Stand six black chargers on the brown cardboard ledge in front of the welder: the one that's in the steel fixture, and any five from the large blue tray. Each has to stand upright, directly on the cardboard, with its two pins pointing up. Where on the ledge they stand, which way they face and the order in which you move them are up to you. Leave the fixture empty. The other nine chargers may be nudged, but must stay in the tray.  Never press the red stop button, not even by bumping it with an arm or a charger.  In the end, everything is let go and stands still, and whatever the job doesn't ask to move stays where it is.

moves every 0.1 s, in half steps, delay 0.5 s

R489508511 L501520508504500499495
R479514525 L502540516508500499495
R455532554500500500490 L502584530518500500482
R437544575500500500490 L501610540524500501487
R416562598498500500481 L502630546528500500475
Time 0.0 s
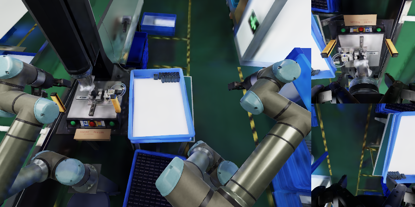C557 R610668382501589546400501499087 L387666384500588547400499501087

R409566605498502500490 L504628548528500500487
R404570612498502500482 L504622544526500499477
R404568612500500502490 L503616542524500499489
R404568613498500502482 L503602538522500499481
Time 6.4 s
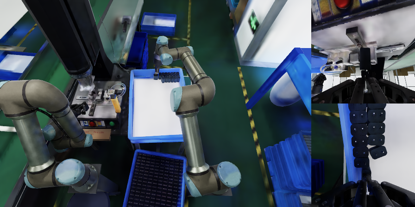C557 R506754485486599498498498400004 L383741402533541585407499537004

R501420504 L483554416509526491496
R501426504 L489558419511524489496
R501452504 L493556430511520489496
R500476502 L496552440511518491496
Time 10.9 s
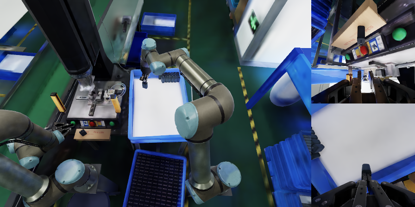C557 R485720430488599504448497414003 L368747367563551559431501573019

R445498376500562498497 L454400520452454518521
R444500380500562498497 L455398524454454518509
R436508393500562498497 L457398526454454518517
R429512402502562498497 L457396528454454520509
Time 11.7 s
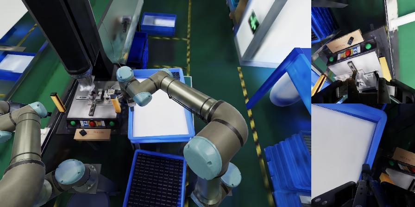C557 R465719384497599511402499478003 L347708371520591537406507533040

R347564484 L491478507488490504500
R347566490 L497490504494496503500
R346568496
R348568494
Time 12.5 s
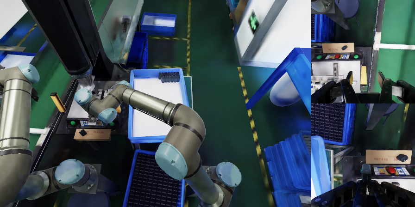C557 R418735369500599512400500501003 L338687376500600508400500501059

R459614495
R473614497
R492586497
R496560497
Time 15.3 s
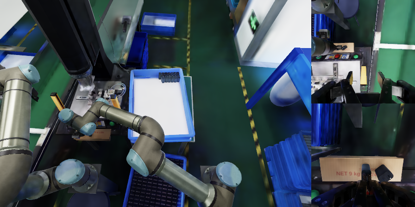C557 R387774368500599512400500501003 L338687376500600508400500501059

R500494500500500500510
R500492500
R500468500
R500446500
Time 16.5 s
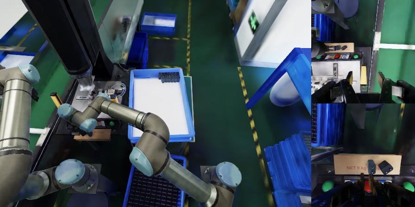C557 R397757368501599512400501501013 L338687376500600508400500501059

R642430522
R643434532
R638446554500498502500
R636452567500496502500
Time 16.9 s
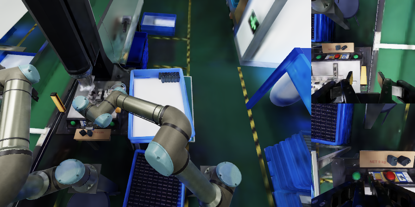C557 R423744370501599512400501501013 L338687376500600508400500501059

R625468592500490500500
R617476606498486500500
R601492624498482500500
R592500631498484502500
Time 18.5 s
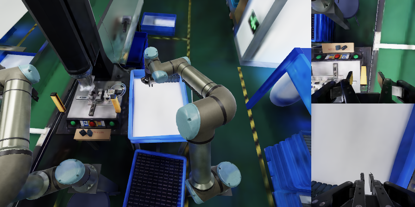C557 R500731444495599509404498473013 L338687376500600508400500501059

R546552577
R534544558
R518524526
R508510513
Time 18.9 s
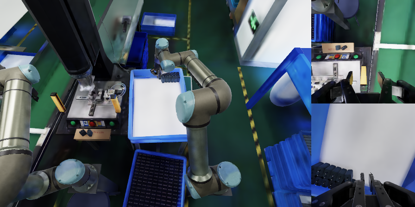C557 R514737467494599508407497464013 L338687376500600508400500501059

hold
hold
hold
R500514502
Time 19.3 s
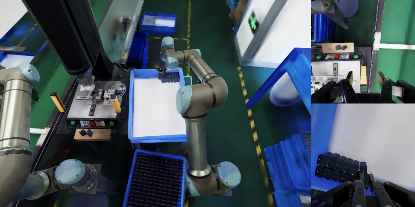C557 R521745478494600508406497465013 L338687376500600508400500501059

R502530502500498500500
R502538500
R502536498
R500530498
R500530498
R500522498
R500512500
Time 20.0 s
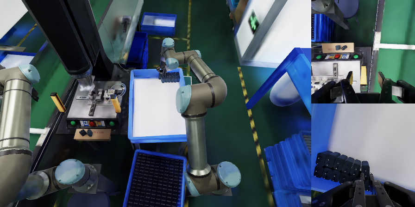C557 R521749478494599508407497464013 L338687376500600508400500501059

R500506500500500500487
R500504500500500500487
R500502500500500500487
hold
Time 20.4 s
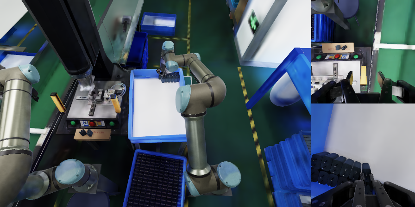C557 R521753478494599508407497464013 L338687376500600508400500501059

R500484500
R500468500
R500442502
R501426504
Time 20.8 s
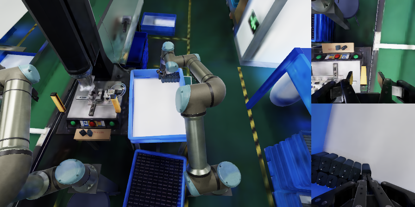C557 R521754478494599508407497464004 L338687376500600508400500501059

R501422504
R503426504
R502452502
R500476502
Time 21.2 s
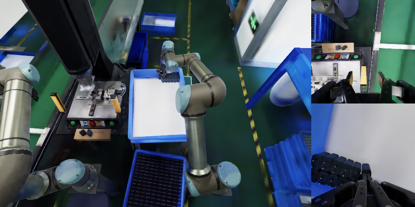C557 R521750478494600507407497464004 L338687376500600508400500501059

R500496500
hold
hold
hold
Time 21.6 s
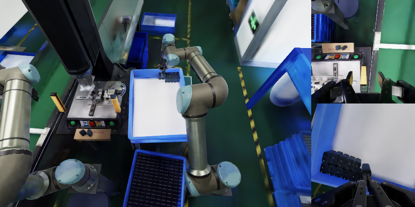C557 R521737479494600508407497464004 L338687376500600508400500501059

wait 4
R490488483
R481476466
R460454429
R447444406
R434440382
R429444374
R426456367502508498497
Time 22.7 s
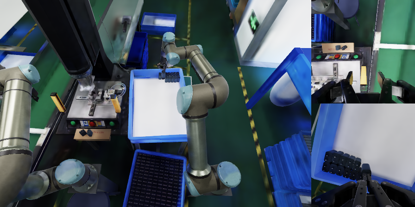C557 R520735476494599508407497464003 L338687376500600508400500501059

R424464365502514498497
R423478363502520498497
R421484361502518500497
R423492359502518500497
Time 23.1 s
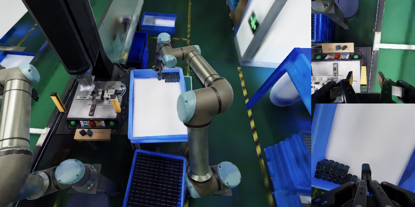C557 R510725457494599508407497464003 L338687376500600508400500501059

R423494359502518500497
R423496361500518498497
R421496361500518498497
R421496361500518498497
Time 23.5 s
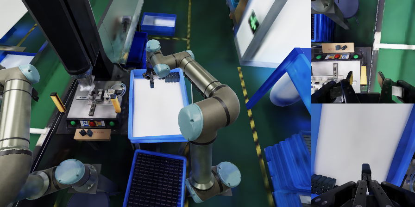C557 R496720432496599510404498474003 L338687376500600508400500501059

R421496359502518500497
R412504368502518500497
R403510376502518500497
R386526398502516498497
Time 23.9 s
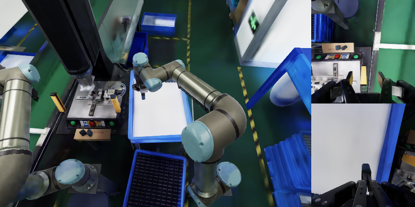C557 R482719407497599510401499484003 L338687376500600508400500501059

R373536412500512498497
R361552444
R358558460
R355568485
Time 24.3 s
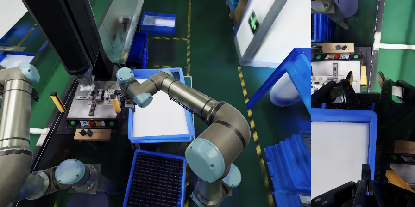C557 R466719382499599512400499496003 L338687376500600508400500501059

R354570493
R355572499
R356572497
R367584497
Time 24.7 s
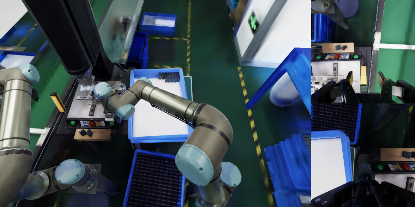C557 R442727370500599512400500501003 L338687376500600508400500501059

R375596498
R407608498
R431610499
R466610498
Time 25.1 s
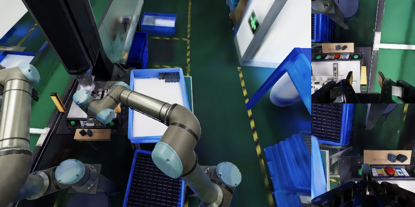C557 R415738369500599512400500501003 L338687376500600508400500501059

R478606499
R494580497
R498556498
R502534498
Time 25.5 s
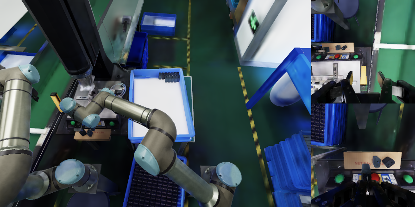C557 R397756369500599512400500501003 L338687376500600508400500501059

R502530498
R502520498
R500512500
R500508498
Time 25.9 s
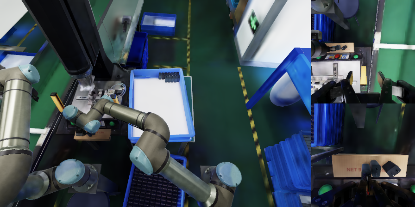C557 R394770369500599512400500501003 L338687376500600508400500501059

R500506500
R502506498
R502506498
R500504498
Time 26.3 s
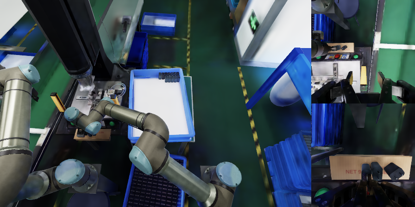C557 R394774369500599512400500501003 L338687376500600508400500501059

hold
R500500500500500500514
R500498500500500500510
R500496500500500500510
R500492502
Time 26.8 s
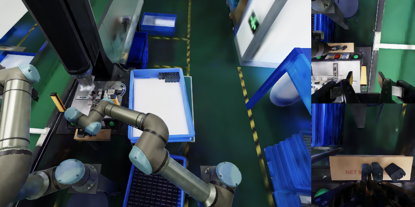C557 R394774369500599512400500501003 L338687376500600508400500501059

R500470500
R500446502
R531412504
R559396506
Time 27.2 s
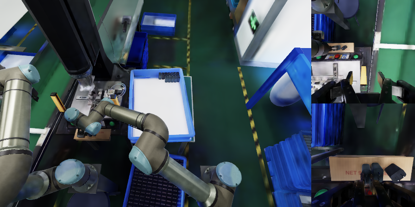C557 R394774369500599512400500501014 L338687376500600508400500501059

R604398509
R622410510
R640420510
R640418510
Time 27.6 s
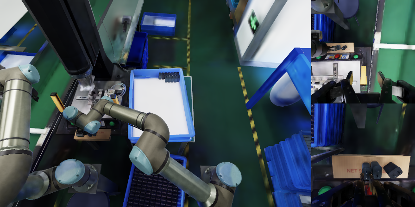C557 R395767369501599512400500501013 L338687376500600508400500501059

R641418514
R639420516
R639428532
R637434545
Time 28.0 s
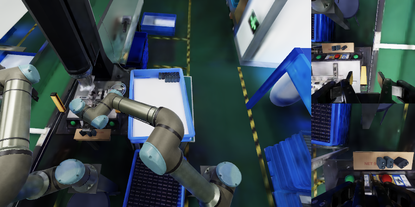C557 R416750370501599512400501501013 L338687376500600508400500501059

R631448574
R623456589
R608476613
R597486624
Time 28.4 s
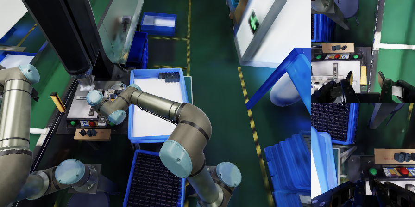C557 R442736373501599512400500501013 L338687376500600508400500501059

R583500638498498502500
R575506643
R571510644
R571508644
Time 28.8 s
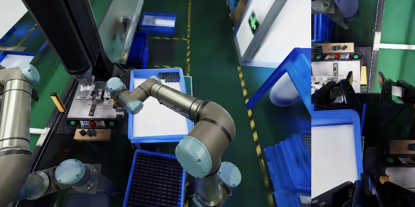C557 R464728388500599512400500501013 L338687376500600508400500501059

R571508642
R571510644
R571510644498500500500
R571510644
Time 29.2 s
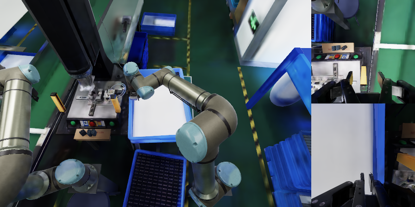C557 R478729413499599511400499500013 L338687376500600508400500501059

R571512642
R571518642498500500500
R569528638
R566536633
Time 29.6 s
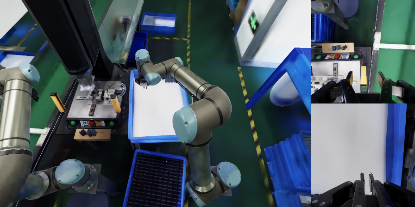C557 R491730439499599511400499500013 L338687376500600508400500501059

R560550619
R555556608
R541552579
R530542557
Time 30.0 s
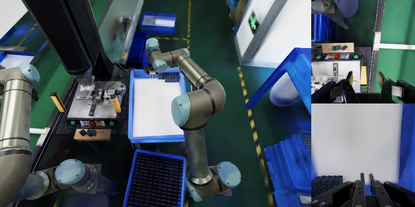C557 R504733465499600510400499500013 L338687376500600508400500501059

R516524526
R508510511
hold
hold
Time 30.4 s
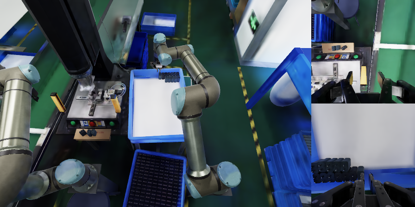C557 R514742485499600510400499500013 L338687376500600508400500501059

R500514500
R500530500
R500538500
R502536498
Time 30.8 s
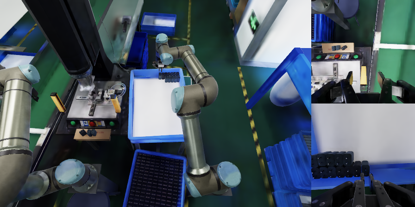C557 R515746488499600510400499500013 L338687376500600508400500501059

R502530498
R500528498
R500520500
R500510500
R500504500498500500487
R500504500498500500487
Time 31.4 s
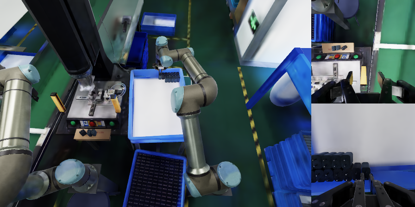C557 R515752488499600510400499500013 L338687376500600508400500501059

R500502500500500502487
hold
R502484500
R502468502
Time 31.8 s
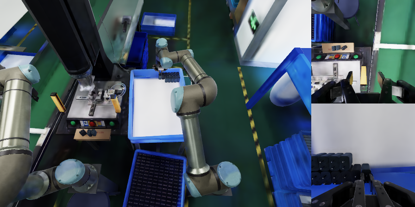C557 R515754488499600509400499500013 L338687376500600508400500501059

R502442502
R503424504
R503420504
R503426504
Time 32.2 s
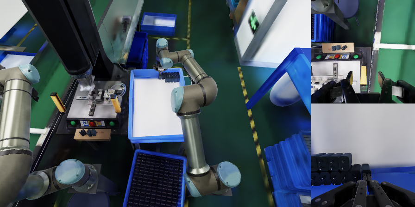C557 R515754488498600509400498500004 L338687376500600508400500501059

R501454504
R500476502
R500494502
hold
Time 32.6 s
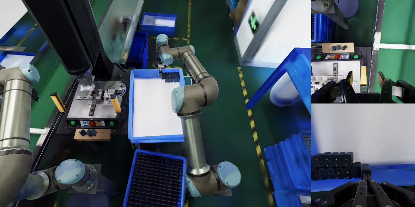C557 R515743488498600509400498500004 L338687376500600508400500501059

hold
hold
hold
hold
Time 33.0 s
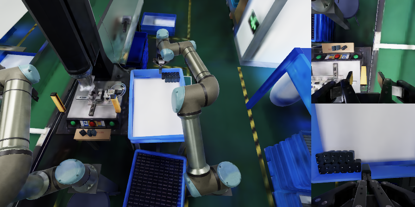C557 R515737488498600509400498500004 L338687376500600508400500501059

R492486483
R483474464
R466454426
R455444403
R443440376
R439444371
R435456361
R433464360
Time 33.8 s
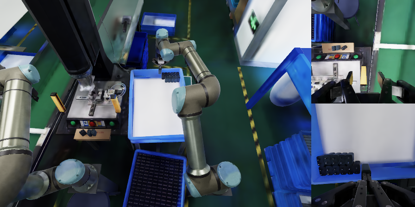C557 R513733483498600509400498500003 L338687376500600508400500501059

R433478356
R433486356
R434494353502500498497
R432496354
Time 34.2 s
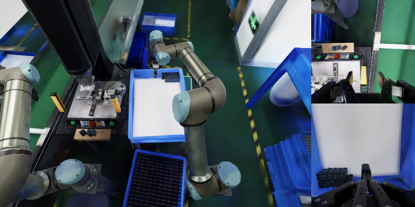C557 R503723460498600510400498500003 L338687376500600508400500501059

R432496354
R433496356
R435496355
R435496355502500500497
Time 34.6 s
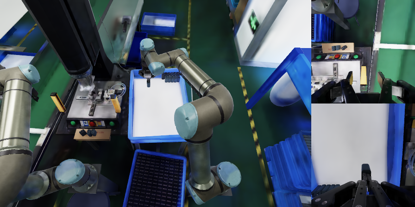C557 R491720434498600510400498500003 L338687376500600508400500501059

R429500356
R423504359502500498497
R407516375
R394528387502502498497
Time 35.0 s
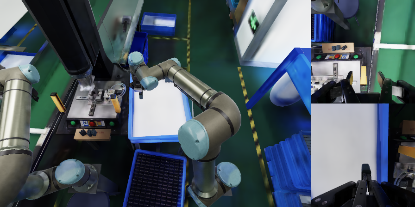C557 R478719407499599510400499500003 L338687376500600508400500501059

R376546415
R367558437
R359570468
R358576482
